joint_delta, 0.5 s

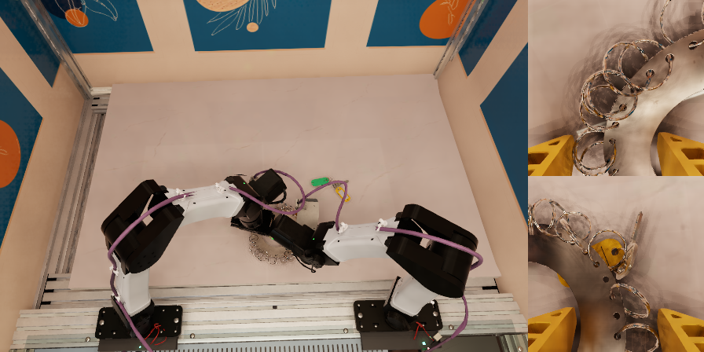R joints 60 91 36 -13 30 58, 218 -93 16, 59 2 -81, -4 -100 -6, 50. L joints -51 110 67 -38 -4 -32, 241 29 13, 15 -7 -99, -32 -95 2, 49. Camera -156 -4 970, 50 0 -87, -2 -100 -2

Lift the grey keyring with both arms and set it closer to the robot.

R502391601294500502458 L499439601337500499457
